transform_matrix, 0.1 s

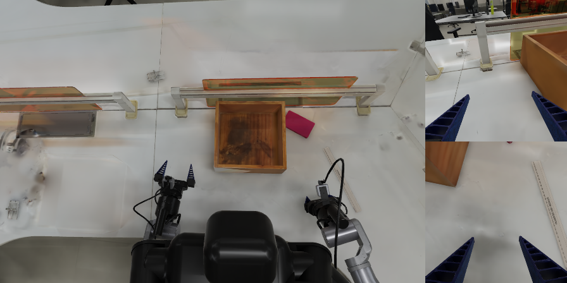R 223 -359 88, 53 7 -85, 20 -98 4, 73. L 349 217 136, 96 -14 -23, -15 -99 -1, 103. Camera 139 -10 1406, 24 6 -97, 1 -100 -6
right matrix: 0.826 0.196 0.529 0.223 0.187 -0.980 0.071 -0.359 0.532 0.040 -0.846 0.088; gripper: 0.073
left matrix: 0.222 -0.150 0.963 0.349 -0.044 -0.989 -0.144 0.217 0.974 -0.011 -0.226 0.136; gripper: 0.103

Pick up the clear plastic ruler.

right matrix: 0.867 0.211 0.451 0.218 0.209 -0.976 0.054 -0.392 0.452 0.047 -0.891 0.081; gripper: 0.058
